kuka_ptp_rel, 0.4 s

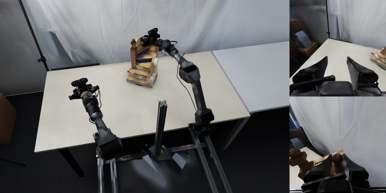R joints 14 133 -123 65 21 -66, 625 -51 304, 81 54 -22, 56 -83 1, 30. L joints 17 41 -34 3 24 -4, 248 377 285, 86 29 -43, 31 -95 -1, 53. Camera -560 166 1146, 62 -12 -78, -18 -98 0

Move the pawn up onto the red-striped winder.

R: PTP_REL {A1 0.00, A2 0.81, A3 -1.03, A4 -0.93, A5 0.31, A6 0.62}
R: GRIP(17.4)
L: GRIP(53.8)
